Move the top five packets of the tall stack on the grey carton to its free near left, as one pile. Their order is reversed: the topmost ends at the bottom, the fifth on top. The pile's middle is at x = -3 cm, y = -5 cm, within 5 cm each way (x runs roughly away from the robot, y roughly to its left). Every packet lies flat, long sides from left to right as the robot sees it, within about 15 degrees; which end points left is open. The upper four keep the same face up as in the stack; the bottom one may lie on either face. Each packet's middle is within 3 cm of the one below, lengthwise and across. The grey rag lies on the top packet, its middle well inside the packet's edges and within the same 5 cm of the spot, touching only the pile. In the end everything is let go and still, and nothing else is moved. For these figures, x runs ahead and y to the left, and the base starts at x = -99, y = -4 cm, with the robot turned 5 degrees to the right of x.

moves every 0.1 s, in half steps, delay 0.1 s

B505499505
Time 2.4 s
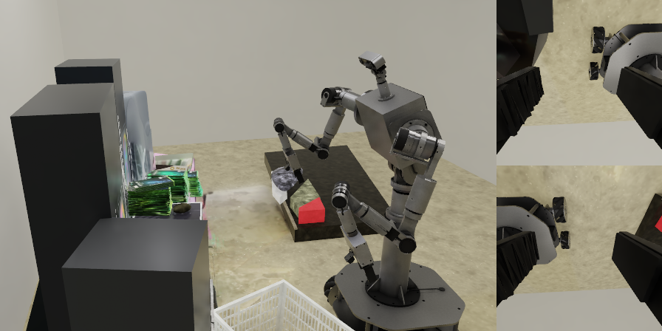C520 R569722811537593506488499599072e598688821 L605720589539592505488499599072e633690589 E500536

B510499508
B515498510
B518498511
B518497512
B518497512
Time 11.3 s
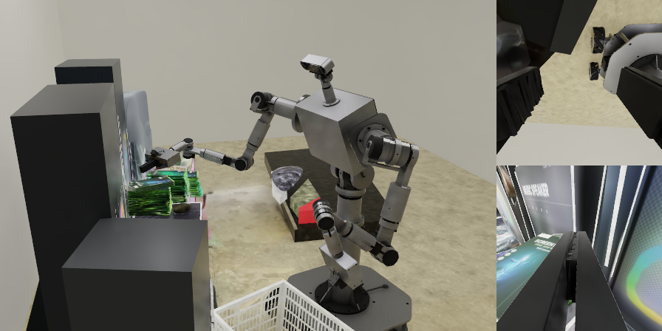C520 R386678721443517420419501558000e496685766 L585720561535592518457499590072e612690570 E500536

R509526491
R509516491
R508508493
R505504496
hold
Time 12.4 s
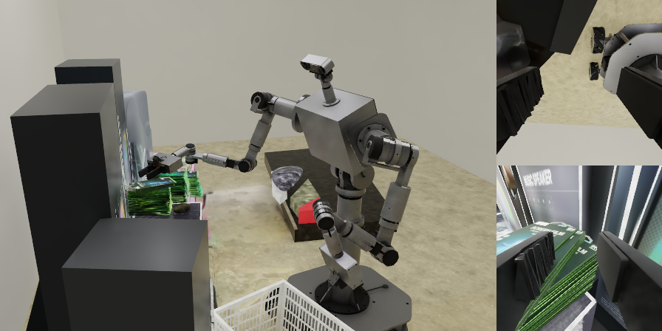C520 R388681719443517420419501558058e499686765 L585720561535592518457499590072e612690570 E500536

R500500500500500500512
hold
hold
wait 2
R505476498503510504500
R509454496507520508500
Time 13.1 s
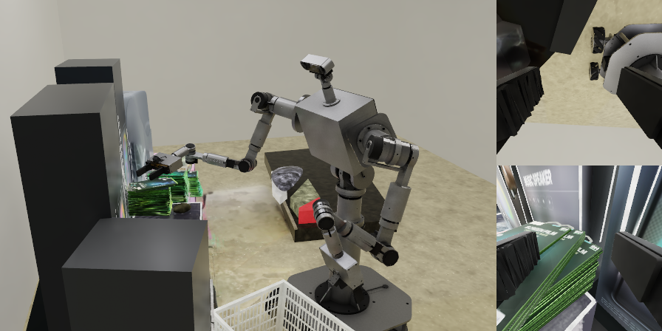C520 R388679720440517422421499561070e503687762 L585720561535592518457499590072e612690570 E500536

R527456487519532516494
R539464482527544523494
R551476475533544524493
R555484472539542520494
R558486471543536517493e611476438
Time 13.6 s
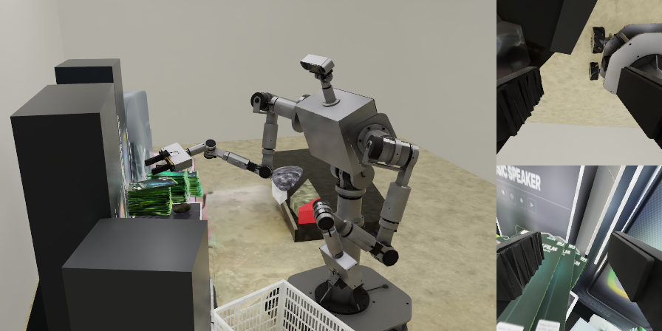C520 R398671716412520457453465581061e526688749 L585720561535592518457499590072e612690570 E500536

R558490469546534515494e592480473
R561492468551530510492
R563492469554528508493
R568488472562530507483
R573486472567530505484
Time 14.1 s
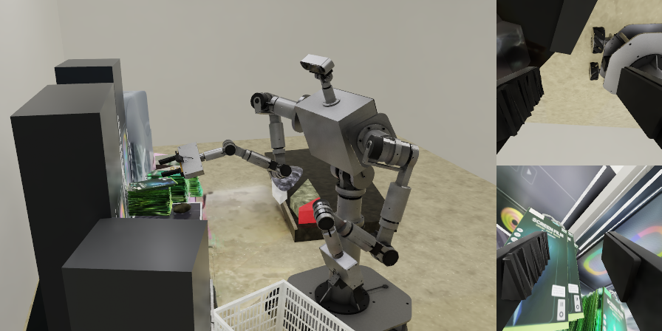C520 R412670709403525491476429566040e542684741 L585720561535592518457499590072e612690570 E500536

R576486474572528501495
R576488474569522497500e471500474
R565504470556512491500e472500476
R558522474554510483500
R537540485539504486500
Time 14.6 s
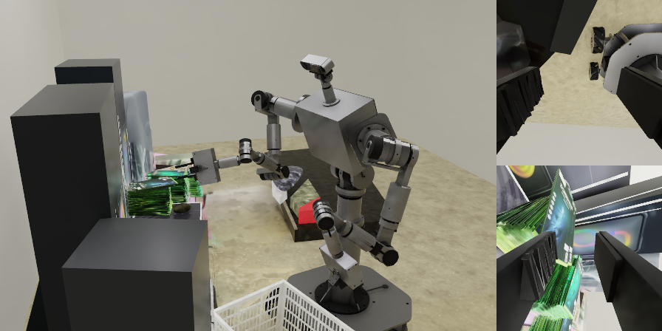C520 R431673704408528526476405518036e539684737 L585720561535592518457499590072e612690570 E500536

R513552493521498490500e469516520
R504534502512500495500e467516521
R497502501
hold
hold
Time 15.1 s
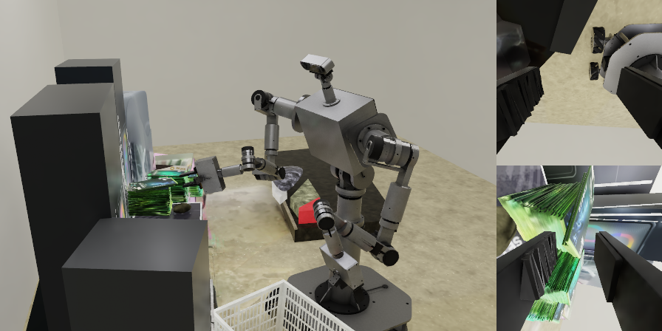C520 R433680703409529528472404508036e533686740 L586720561535592518457499590072e613690570 E500536

hold
R475518510503498515492
R451536522507496530492
R449532525510498525492e430526565
R452516518509500518493e425516545
R470496507505500512475
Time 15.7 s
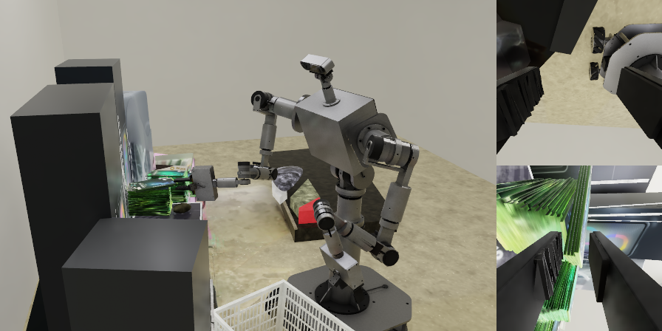C520 R422685706404510527490401503024e526689748 L586720561535592518457499590072e613690570 E500536

R492494503501500503477
R500490500
R500488500
R501478498e479500502
R501470498500500496498e473500500
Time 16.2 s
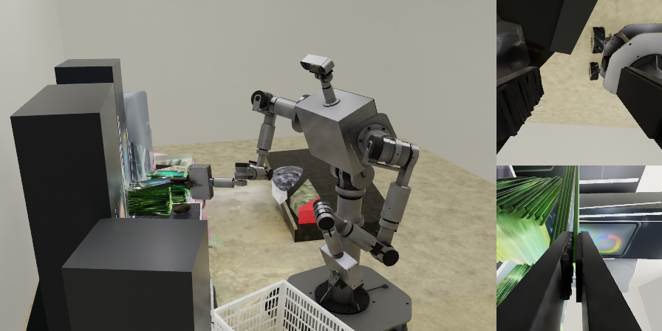C520 R422681706404509527492400503003e523690751 L585720561535592518457499590072e613690570 E500536

R519466481500482496498
R541466465498464499498
R548482459498454499498
R548494455501448498498
R549506458501448498498e488502606
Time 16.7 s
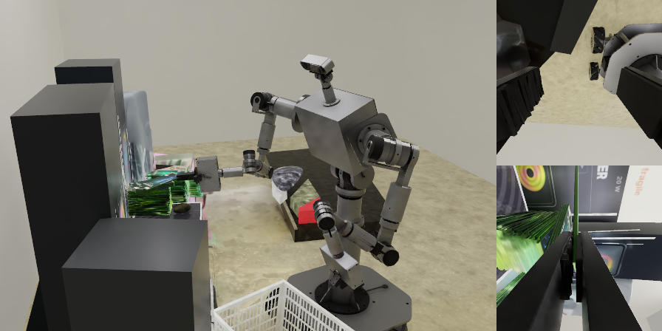C520 R431674696401511493489401500003e522691765 L586720561535592518457499590072e613690570 E500536

R547514457501448498498e472494611
R542526458503446499498
R538532461502448501498
R534544466502450501498
R534554464502448501498
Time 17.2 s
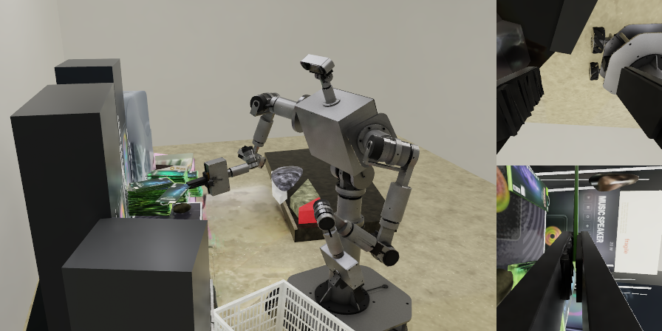C520 R443681683418511444490401495003e513687793 L586720561535592518457499590072e613690570 E500536

R526574471502450501498
R520590479502454501498
R513578489502470501498
R504562497503484499498
R501532498503492499498
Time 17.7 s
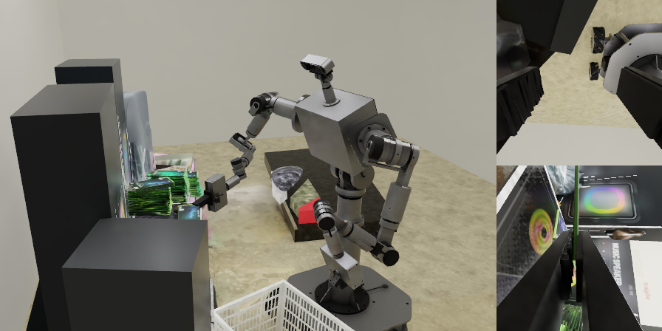C520 R449700676443511419493401491003e504679807 L586720561535592518457499590072e613690570 E500536

R497508501
Re512504499
Re514504498
hold
hold
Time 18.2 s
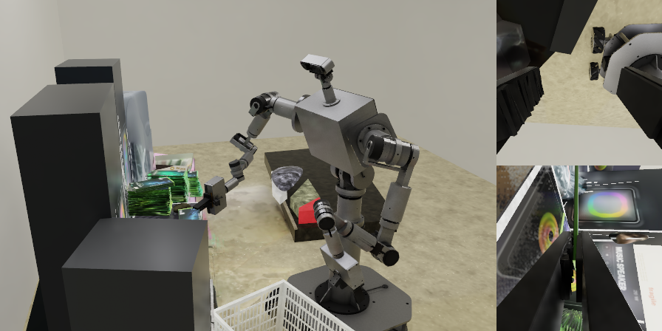C520 R448702676443512419493401490003e507680807 L586720561535592518457499590072e613690570 E500536

hold
hold
R499528515500496500498
R499556529500494500498
R497552523
R497538510
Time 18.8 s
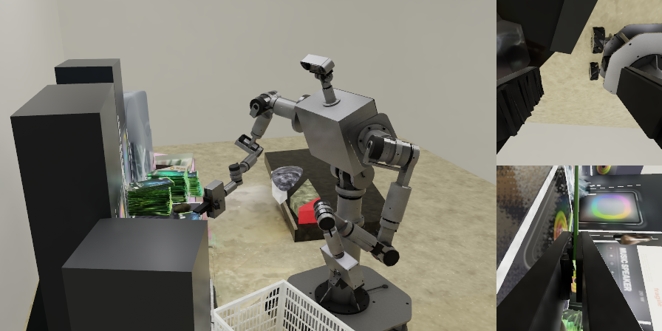C520 R448710680446513417494401489003e511680808 L586720561535592518457499590072e613690570 E500536

R497520501504502497514e467494508
R499512502508500493512e393470533
R512502506514494494507
R513494518515498492505
R527494539511500492508
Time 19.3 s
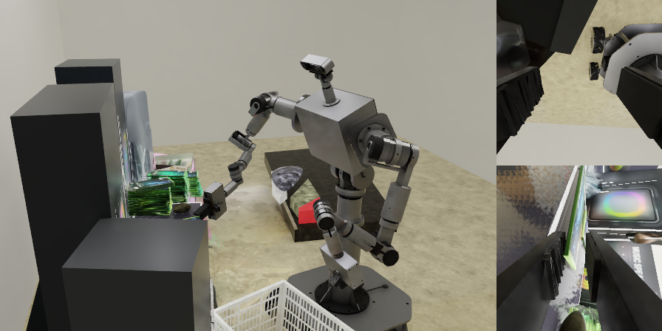C520 R450712682447523419487403481020e502675813 L586720561535592518457499590072e613690570 E500536

R538494558507500495506
R523456550498502486500
R505416534487506477500
R482406531477512470495e483446541
R468410535471514460495
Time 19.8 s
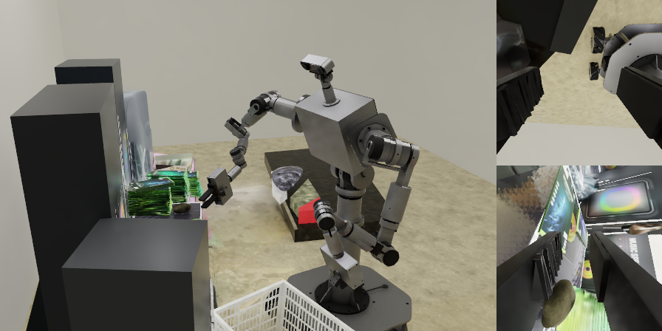C520 R453697693447526419469405490024e496662824 L586720561535592518457499590072e613690570 E500536

R456422538468514457493
R445436541468518457494
R436446541468518457482e506458528
R428454539467516456482
R420460537468514457500
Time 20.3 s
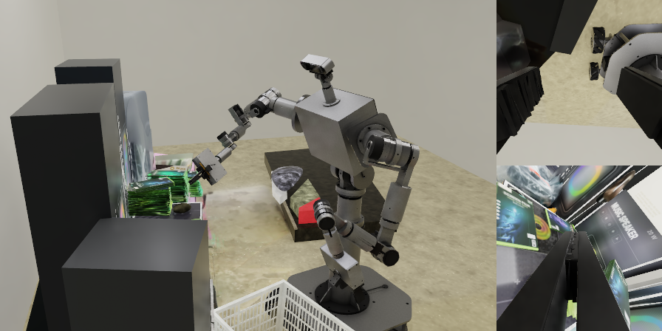C520 R438679703446523419433429524000e496650833 L586720561535592518457499590072e613690570 E500536

R414468539467516458500
R406474537467516460500e473458509
R404482538468514461500
R400488536471512465500
R394496535474512468500
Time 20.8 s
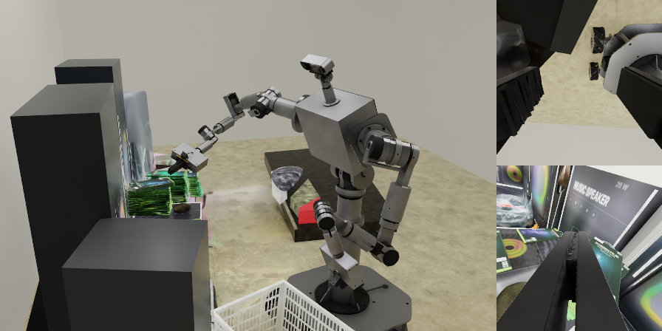C520 R410673714443519420418476552000e485637834 L586720561535592518457499590072e613690570 E500536

R394506531476510472500
R391512527477508475500
R414524519482506482500
R440532507489504490500
R474528498495502497500
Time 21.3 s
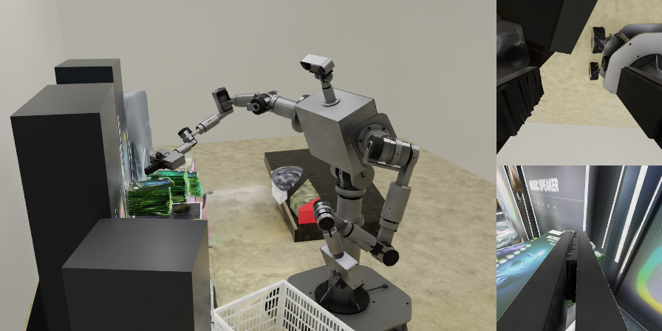C520 R388679720442517420419501559000e475633830 L586720561535592518457499590072e613690570 E500536

R499522493
R507514490
R509508491
R505504496
hold
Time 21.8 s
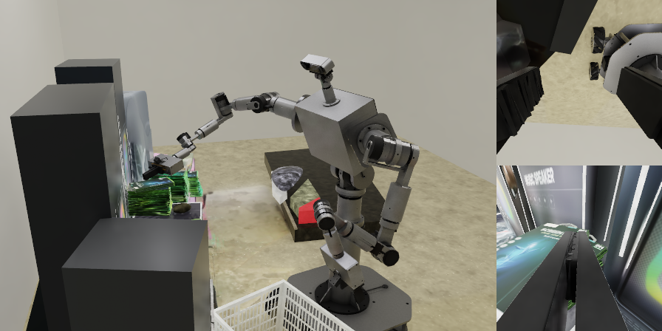C520 R389682718442516420419501559000e474638827 L586720561535592518457499590072e613690570 E500536

hold
hold
hold
R499502502
R497504505
R498502504
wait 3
R500500500500500500540
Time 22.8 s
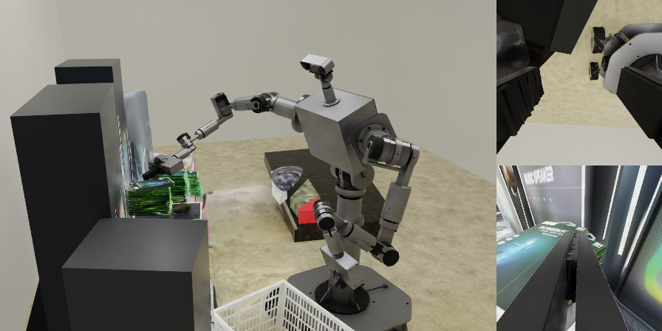C520 R389683719442516420419500559011e474638827 L586720561535592518457499590072e613690570 E500536

R500500500500500500540
R500500500500500500539
R500500500500500500522
hold
hold
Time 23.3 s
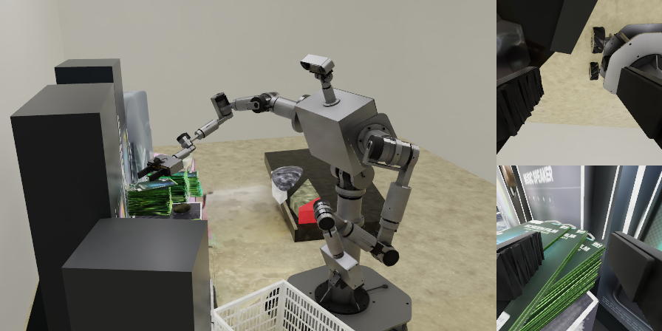C520 R389683719442516420419500559062e475638828 L586720561535592518457499590072e613690570 E500536

hold
hold
R504478497503510504500
R509456496506520505500
R528456490516532513495
R539462486527544523495
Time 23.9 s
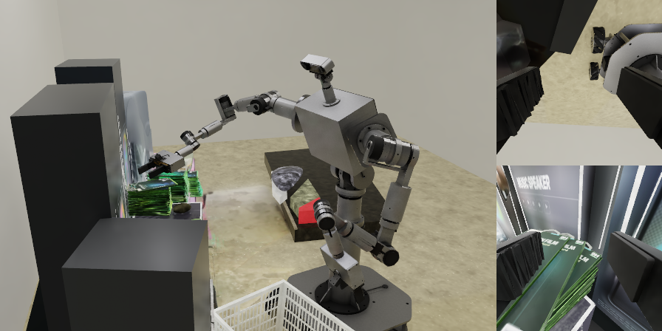C520 R391676717429518432429489570059e483649822 L586720561535592518457499590072e613690570 E500536

R549470485532546521494
R550474476533542519495
R555474468537536519494
R557478468544534516495
R558482465546530510483
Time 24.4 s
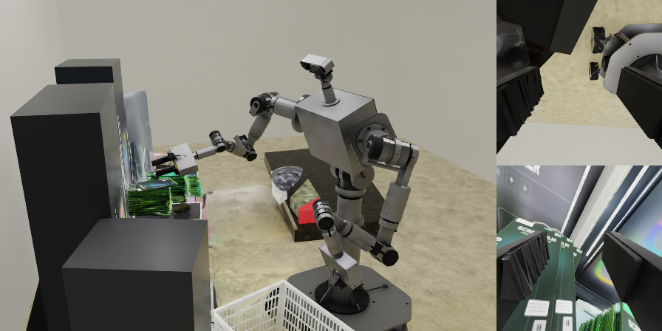C520 R404671714406521474467447578051e505684791 L585720561535592518457499590072e612690570 E500536

R559484463548526507484
R563488460550522503495
R563492465554522501500
R563498465555520494500
R562504467553516489500
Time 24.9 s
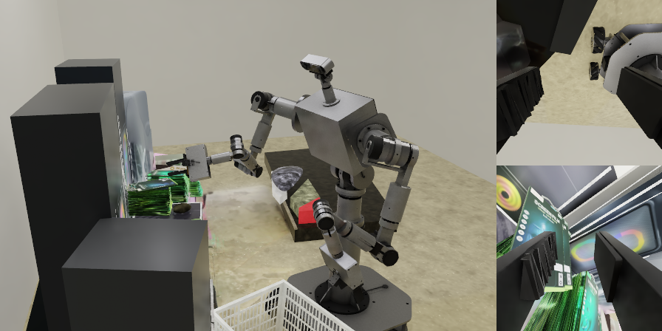C520 R421670707404525511483413546036e511690758 L585720561535592518457499590072e612690570 E500536

R563516469552512486500
R561528473554508483500
R538542483539504486500
R514554494521500490500
R504532500510500494500
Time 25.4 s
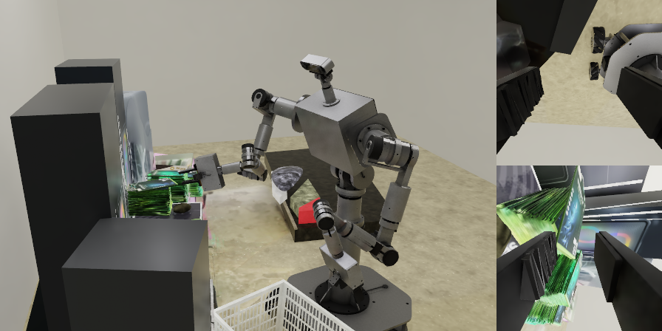C520 R432679702408529528473404510036e516688743 L585720561535592518457499590072e612690570 E500536

R502508501e491500504
Re491500504
hold
hold
hold
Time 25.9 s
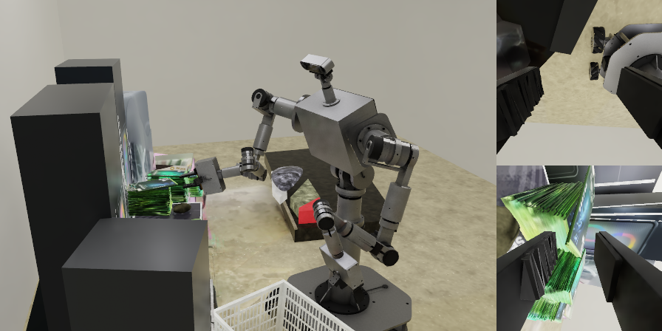C520 R433681702409530528472404508036e515689746 L585720561535592518457499590072e612690570 E500536

R474518511503492515492
R448536523509484531492
R448532527510492528492
R451518520508500520493
R473502509504500509476
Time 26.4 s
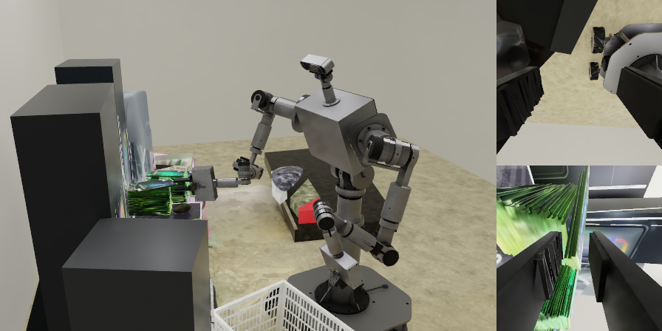C520 R422686706403509523492400503014e511691756 L586720561535592518457499590072e612690570 E500536

R495494502502500501477
R500490500
R500490500
R500478500499500497500
R500468500
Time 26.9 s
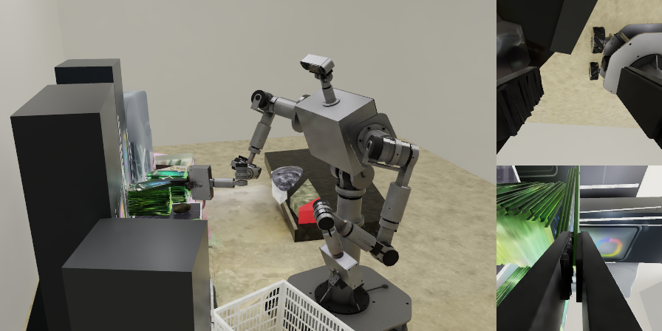C520 R421681706403509523491400502003e510691760 L585720561535592518457499590072e612690570 E500536

R523466482499482497498
R542468466499464497498
R551484461499454497498
R552496459501450498498
R550508460501448498498
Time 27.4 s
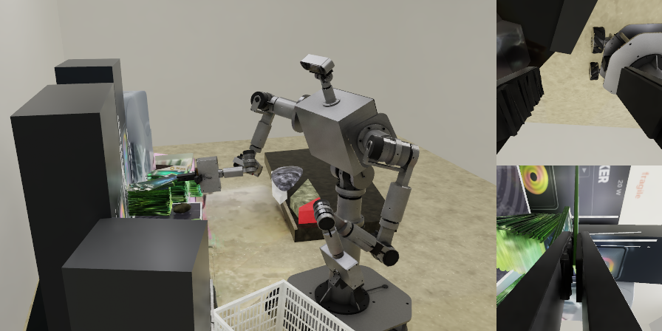C520 R431676697401511489489401500003e509690772 L586720561535592518457499590072e613690570 E500536

R547516461501448498498
R545530465502448501498
R542538466502448501498
R539554468503450499498
R536564469502450501498
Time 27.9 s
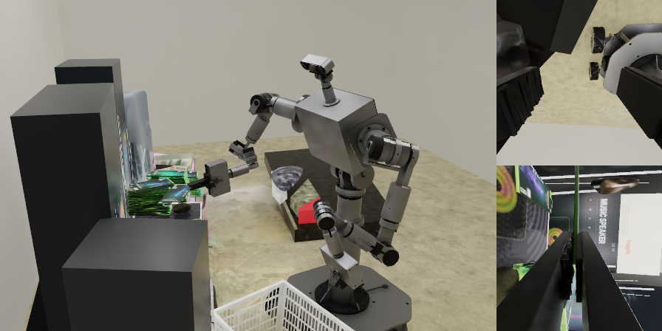C520 R444683684420511441490401495003e502683798 L586720561535592518457499590072e613690570 E500536

R527582478504454502498
R519598485504460502498
R509582491502474501498e505490521
R501564498503486499498
R500532500501494498498
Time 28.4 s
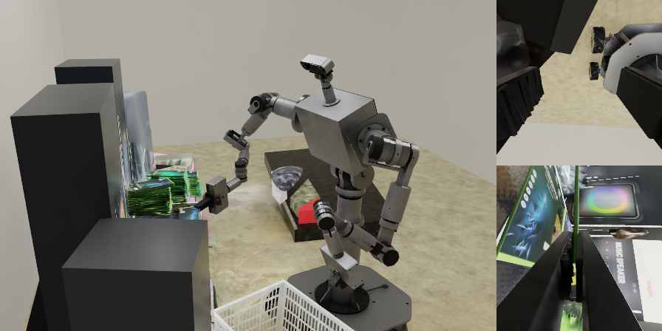C520 R449704679443511419493401491003e496676810 L586720561535592518457499590072e613690570 E500536

R499506502
hold
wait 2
R497516501500496500498
R496532500502494501498
R497524501507496499514
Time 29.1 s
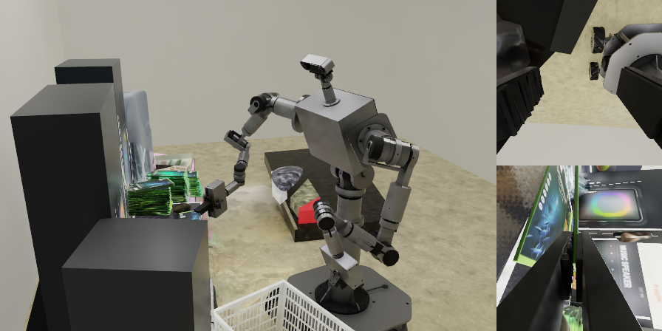C520 R449709680445512417493401490003e495675810 L586720561535592518457499590072e613690570 E500536

R500514500510500494512
R506502510511500492507
R512494520514500491505
R526494541513500493508
R539492556507498495506
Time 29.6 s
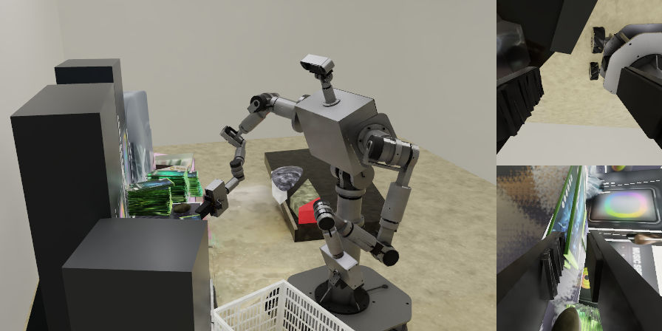C520 R452709684447524419487403480025e491670814 L586720561535592518457499590072e613690570 E500536

R522456549497504485500
R502416535487508477500
R481410533478512468495e540466550
R466416539471514460495e616496551
R451432547468518454493
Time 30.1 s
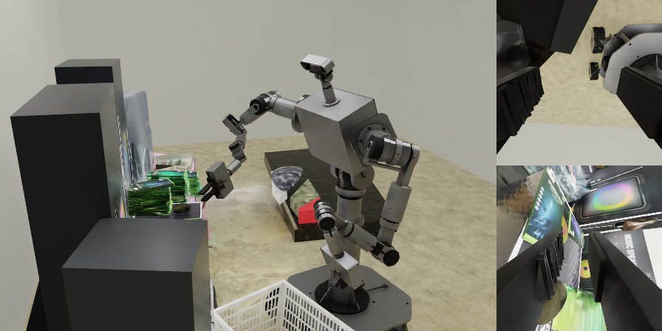C520 R452690693448525418462408495023e493659825 L586720561535592518457499590072e613690570 E500536

R441446548467520451494
R433450542467516456482
R425458540467516456483
R418470541468516457500
R414474541467516458500
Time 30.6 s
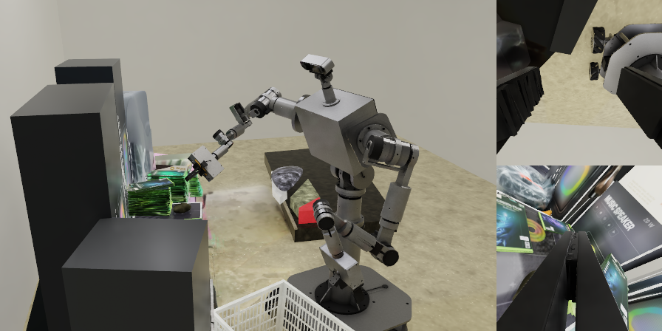C520 R433677706445522419428439532000e496648834 L585720561535592518457499590072e612690570 E500536

R405480541468514461500
R401488539470512462500
R398496537473512466500
R396502536474512468500
R393510533476510472500
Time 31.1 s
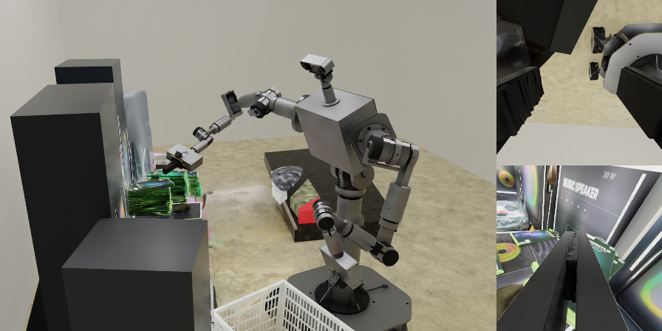C520 R403675717443519420418484555000e482635833 L585720561535592518457499590072e612690570 E500536

R392516530479508476500
R416524520484506483500
R437530508491504491500
R472528497495502497500
R498520490
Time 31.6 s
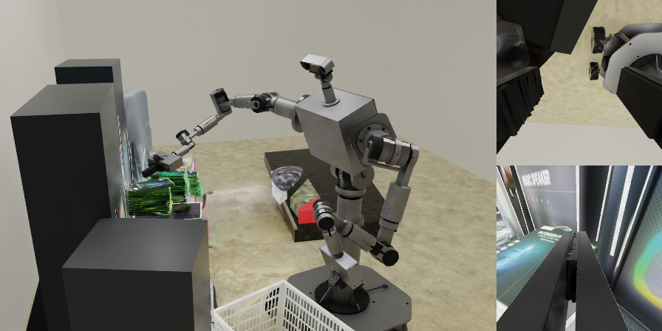C520 R387682721442517421420500559000e473633829 L586720561535592518457499590072e612690570 E500536

R508516493
R508508493
R505504496
hold
hold
